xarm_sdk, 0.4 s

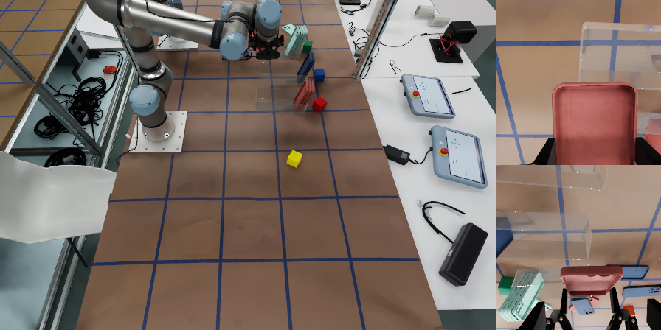R 501 -139 285, 0 58 -82, -100 -1 0, 88. L 500 -47 211, 0 -34 -94, 100 1 0, 72. Camera 431 -1136 1006, -1 50 -87, 100 -1 -1
right.set_servo_cartesian([501.1, -138.8, 284.6, -179.7, 35.1, -89.1])
right.set_gripper_position(850)
left.set_servo_cartesian([499.7, -46.7, 210.9, -180.0, 20.0, 90.5])
left.set_gripper_position(691)

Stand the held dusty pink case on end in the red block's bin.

right.set_servo_cartesian([500.6, -111.6, 240.7, -179.9, 35.2, -89.3])
left.set_servo_cartesian([500.0, -46.8, 211.3, -180.0, 20.0, 90.5])
left.set_gripper_position(484)
